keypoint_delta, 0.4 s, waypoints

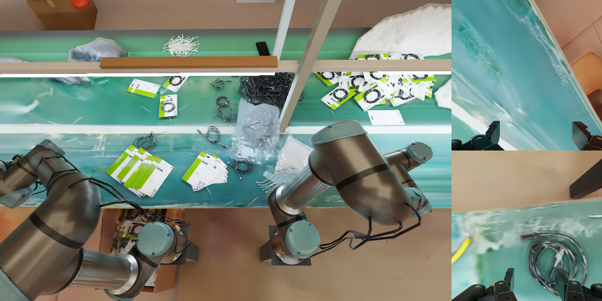R 646 1018 355, 0 100 0, -99 0 11, 53. L -850 847 341, -41 86 29, -58 0 -81, 88. Camera 1089, -1 89 46, 100 1 0

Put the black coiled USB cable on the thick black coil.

R372492585510498506501501501 L500500500
